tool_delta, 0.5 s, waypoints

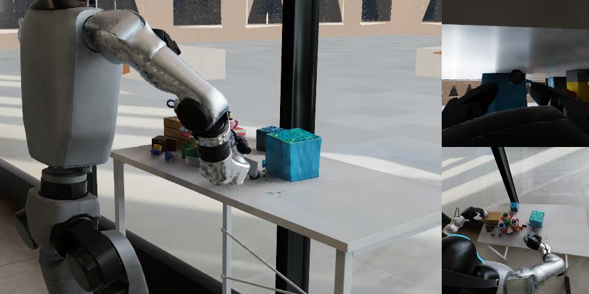R 54 340 1281, 62 51 59, -68 -2 73, 39, tips -27 54 126, -27 100 119, -53 38 50. L -138 164 1523, 35 80 -49, 93 -27 24, 15, tips 20 71 120, 21 91 122, 50 39 48. Camera 372, 0 22 97, 100 -1 0

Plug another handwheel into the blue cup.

R501500512500500500505t500502500i500499500m500500500 L500500500500500500506t500500500i500500500
